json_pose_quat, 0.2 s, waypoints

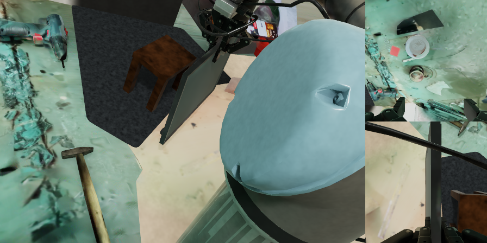R 526 -386 265, -5 -3 -100, 74 67 -6, 15. L 378 353 422, 49 -3 -87, 1 100 -3, 88. Camera 1 5 708, 54 -42 -73, -25 -91 34
{"right": {"position": [0.526, -0.386, 0.265], "rotation": [0.018, -0.405, -0.914, 0.026], "gripper": 0.015}, "left": {"position": [0.378, 0.353, 0.422], "rotation": [0.254, 0.000, 0.967, -0.016], "gripper": 0.088}}

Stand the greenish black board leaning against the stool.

{"right": {"position": [0.540, -0.383, 0.259], "rotation": [0.031, -0.408, -0.910, 0.066], "gripper": 0.000}}
